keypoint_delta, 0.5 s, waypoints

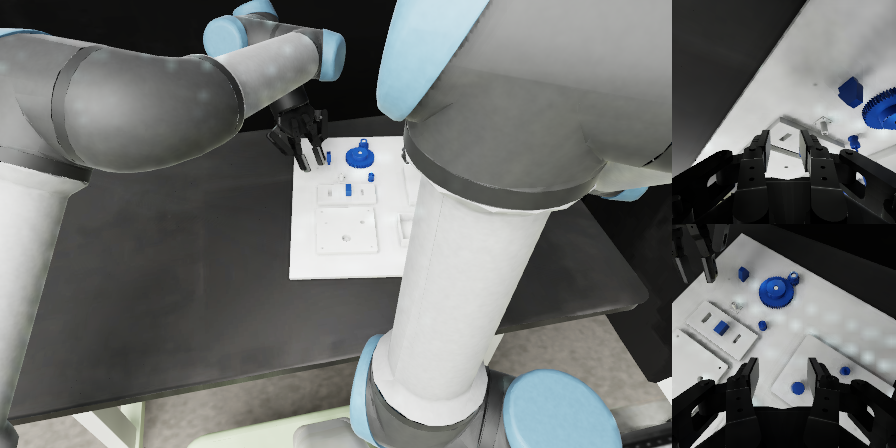R 152 574 684, -31 85 42, 81 0 59, 44. L -51 642 737, 35 81 -47, 80 0 60, 27. Camera 703, 0 75 66, 100 0 0

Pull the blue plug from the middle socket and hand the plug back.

R500500500496500497504500503 L604491473440520481412520529
